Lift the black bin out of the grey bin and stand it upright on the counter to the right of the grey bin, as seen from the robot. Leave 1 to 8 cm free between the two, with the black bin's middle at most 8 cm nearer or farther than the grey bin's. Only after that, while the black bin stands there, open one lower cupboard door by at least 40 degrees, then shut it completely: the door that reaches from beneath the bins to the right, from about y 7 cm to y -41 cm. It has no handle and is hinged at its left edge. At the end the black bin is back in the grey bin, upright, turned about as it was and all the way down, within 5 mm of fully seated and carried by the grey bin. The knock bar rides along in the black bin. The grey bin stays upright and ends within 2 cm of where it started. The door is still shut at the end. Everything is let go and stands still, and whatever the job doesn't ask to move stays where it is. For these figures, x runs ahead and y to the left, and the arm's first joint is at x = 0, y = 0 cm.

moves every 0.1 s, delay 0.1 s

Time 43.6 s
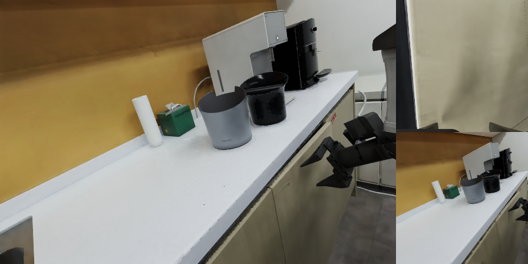C519 R562609391445551566539586467073

R493504502502494502500
R493505502502495501500
R494506501501496501500
R495506500501497500500
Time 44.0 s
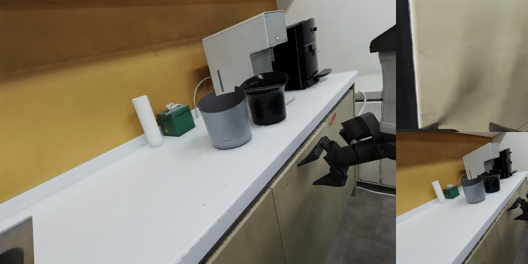C519 R560609393442548565539587470073

R497506499
R498506500
R498506500
R498506500
R499505500
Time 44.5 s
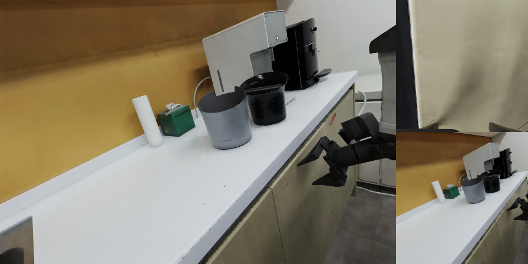C519 R560609393441548565538587470073

R499505500
R498503500
R498503500
R498503500
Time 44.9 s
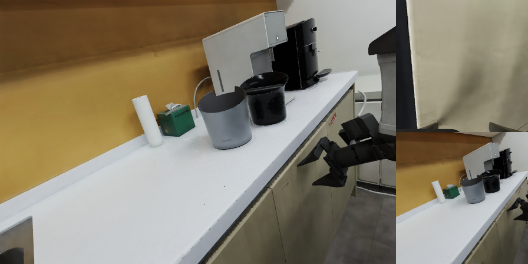C519 R560610393441548565539588471073

R498503500
R498503499
R498503499
R498503500
R498503500
R498503499
R498503499
R501501496
R504499493
R512490486
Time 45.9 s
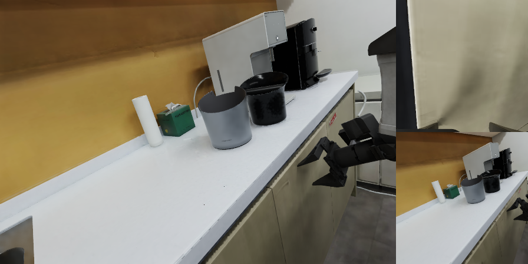C519 R560610393441547565539588471073

R520482479501500499500
R525466476503502498500
R526449483508503497500
R523436493512504496500
